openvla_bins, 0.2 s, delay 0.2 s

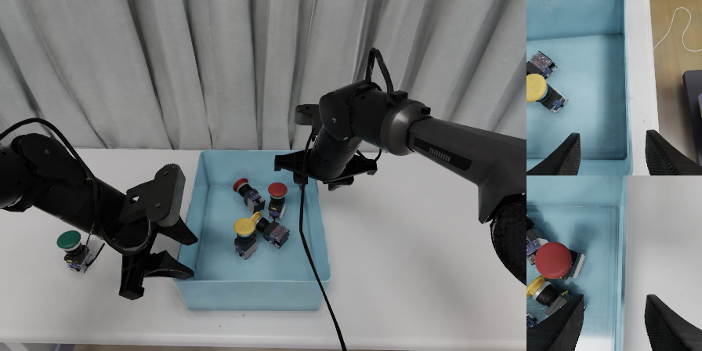R 95 13 634, -6 43 90, 100 4 5, 45. L -107 110 494, 59 53 61, 2 75 -66, 46. Camera 556, 1 -75 -66

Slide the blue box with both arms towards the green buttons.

127 128 128 128 128 128 115 128 128 128 129 128 129 116
